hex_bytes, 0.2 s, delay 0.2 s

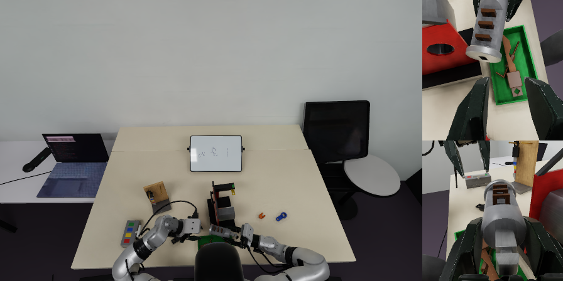R 43 890 287, -96 7 27, 27 3 96, 36. L -59 860 279, 70 72 3, -8 13 -99, 32. Camera 1009, -1 75 67, 100 2 0

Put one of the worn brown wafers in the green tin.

800800800800800800FFF8F877B89870E69884FA69
